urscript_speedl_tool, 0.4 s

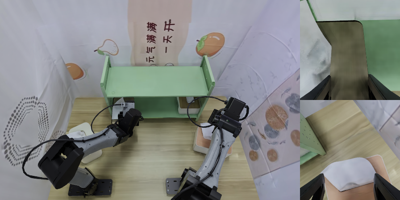R 342 719 384, 32 79 52, 85 0 -53, 63. L -97 818 480, -2 53 85, 100 1 2, 43. Camera 951, 1 82 57, 100 -1 0

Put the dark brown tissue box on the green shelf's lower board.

speedl(in_tool([0.000, 0.000, 0.000, 0.00, 0.00, 0.00]), a=5) # right
rq_move(90) # right
speedl(in_tool([0.000, 0.000, -0.001, 0.00, 0.00, 0.00]), a=5) # left
rq_move(255) # left
